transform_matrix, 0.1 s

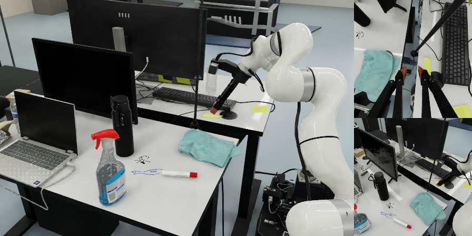R 575 -567 82, 47 17 -86, 24 -97 -6, 43. Camera 62 712 803, 43 -76 -49, -87 -49 0
matrix: 0.848 0.236 0.475 0.575 0.175 -0.970 0.169 -0.567 0.500 -0.060 -0.864 0.082; gripper: 0.043

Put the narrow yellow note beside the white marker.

matrix: 0.818 0.211 0.535 0.596 0.166 -0.977 0.132 -0.617 0.551 -0.020 -0.834 0.075; gripper: 0.045
